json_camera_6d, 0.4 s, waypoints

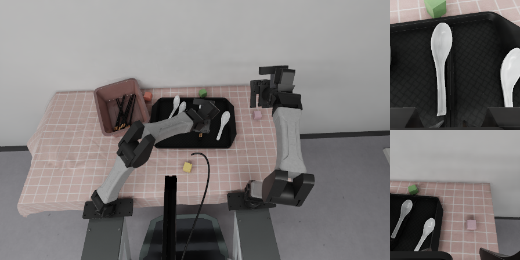R 264 -113 881, -5 -32 95, 100 -7 3, 73. L 36 -5 1081, 14 -11 98, 98 15 -12, 27. Camera 979, 0 -48 -88
{"right": {"position": [0.264, -0.113, 0.881], "rotation": [-0.058, -0.946, -0.319, 0.997, -0.072, 0.033], "gripper": 0.073}, "left": {"position": [0.036, -0.005, 1.081], "rotation": [0.138, -0.982, -0.126, 0.981, 0.153, -0.119], "gripper": 0.027}}

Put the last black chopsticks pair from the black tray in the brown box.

{"right": {"position": [0.264, -0.113, 0.881], "rotation": [-0.058, -0.946, -0.319, 0.997, -0.072, 0.031], "gripper": 0.073}, "left": {"position": [0.032, 0.005, 1.093], "rotation": [0.155, -0.983, -0.099, 0.982, 0.165, -0.096], "gripper": 0.027}}
